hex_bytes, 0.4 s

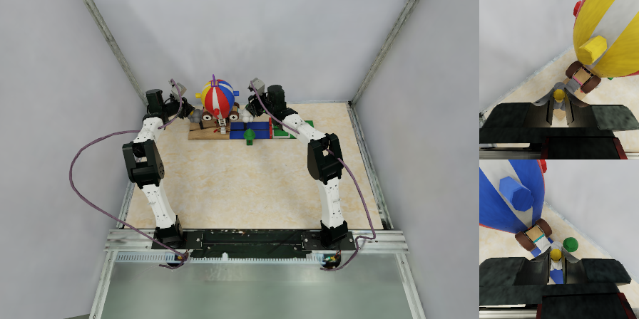R 14 787 730, -67 31 67, 70 -2 71, 20. L -258 787 732, 65 31 70, 73 -1 -68, 20. Camera 972, -3 87 49, 100 4 0

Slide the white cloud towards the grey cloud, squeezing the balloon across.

7FA7FE805800800800DAF7FE7F77FB8148017ECD9C
